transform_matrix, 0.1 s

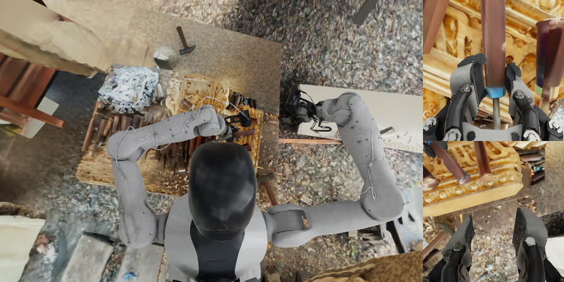R 441 -308 340, 30 64 -71, 91 -42 0, 49. L 394 -99 228, 10 -49 -87, -98 -21 1, 22. Camera -21 9 1240, 36 0 -93, -2 -100 0
right matrix: 0.295 0.907 0.300 0.441 0.642 -0.421 0.641 -0.308 0.707 0.004 -0.707 0.340; gripper: 0.049
left matrix: 0.185 -0.977 0.101 0.394 -0.845 -0.211 -0.491 -0.099 0.502 0.006 -0.865 0.228; gripper: 0.022

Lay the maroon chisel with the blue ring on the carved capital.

right matrix: 0.295 0.907 0.301 0.441 0.642 -0.421 0.641 -0.308 0.708 0.004 -0.707 0.341; gripper: 0.050
left matrix: 0.185 -0.977 0.102 0.394 -0.844 -0.211 -0.493 -0.099 0.503 0.005 -0.864 0.228; gripper: 0.036
